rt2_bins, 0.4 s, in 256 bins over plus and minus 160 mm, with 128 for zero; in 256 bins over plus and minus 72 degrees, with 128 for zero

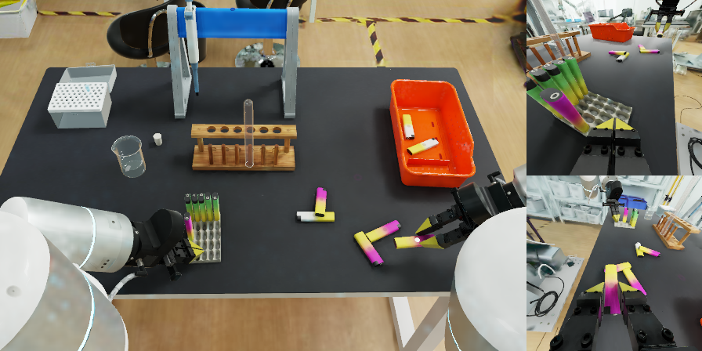R 548 -310 72, -4 75 -66, 99 9 4, 21. L 550 138 20, 31 -64 -71, -90 -43 -1, 0. Camera 66 24 859, 63 -2 -78, -2 -100 1

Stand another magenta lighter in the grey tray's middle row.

0 136 231 144 119 83 195 227 128 128 128 128 128 128 255
